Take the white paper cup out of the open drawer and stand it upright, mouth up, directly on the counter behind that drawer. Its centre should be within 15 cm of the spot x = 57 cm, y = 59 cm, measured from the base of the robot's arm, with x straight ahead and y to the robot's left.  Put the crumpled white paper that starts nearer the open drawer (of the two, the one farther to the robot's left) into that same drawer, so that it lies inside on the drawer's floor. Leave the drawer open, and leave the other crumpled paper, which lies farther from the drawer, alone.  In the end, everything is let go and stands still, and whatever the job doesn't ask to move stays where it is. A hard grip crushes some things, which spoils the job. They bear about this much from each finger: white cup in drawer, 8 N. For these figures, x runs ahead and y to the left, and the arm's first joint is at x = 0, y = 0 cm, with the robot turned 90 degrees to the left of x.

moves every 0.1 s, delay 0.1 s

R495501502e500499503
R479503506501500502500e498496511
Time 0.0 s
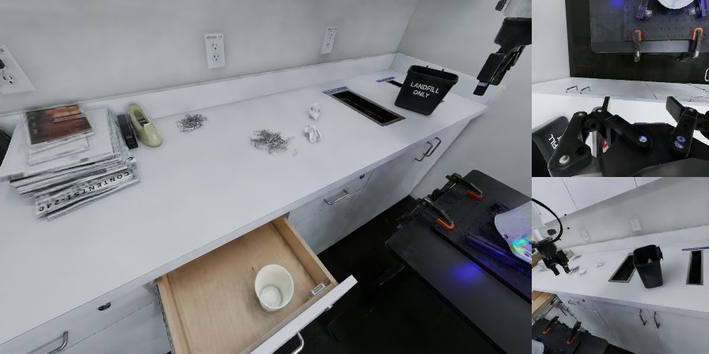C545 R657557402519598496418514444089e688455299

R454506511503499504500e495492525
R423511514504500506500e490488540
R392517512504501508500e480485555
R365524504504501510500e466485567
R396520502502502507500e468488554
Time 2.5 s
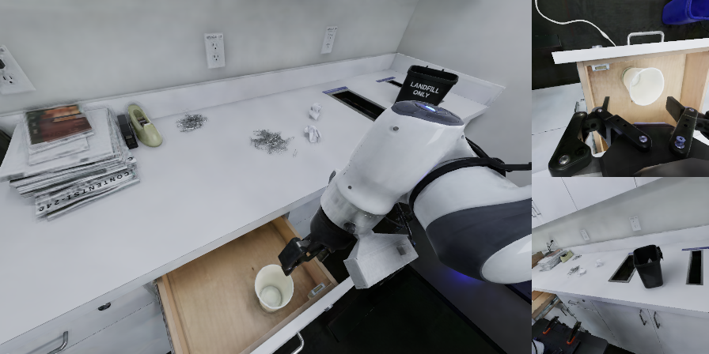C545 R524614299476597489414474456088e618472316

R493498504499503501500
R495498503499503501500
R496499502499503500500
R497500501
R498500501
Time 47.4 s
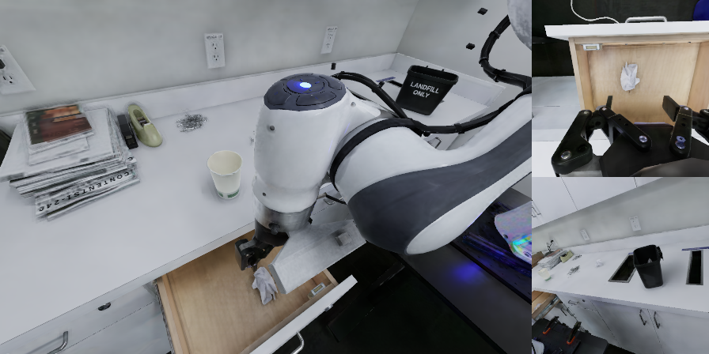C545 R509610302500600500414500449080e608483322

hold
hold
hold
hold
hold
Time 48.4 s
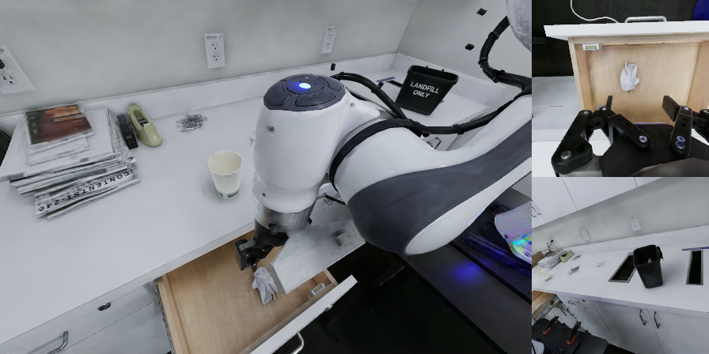C545 R508610302500600500414500449080e608483322

hold
hold
hold
hold
hold
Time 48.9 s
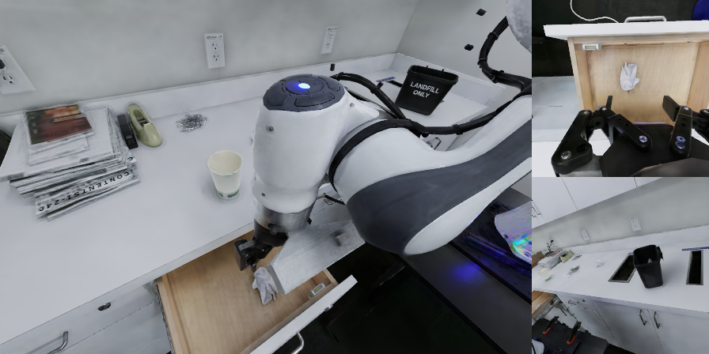C545 R508610302500600500414500449080e608483322

done
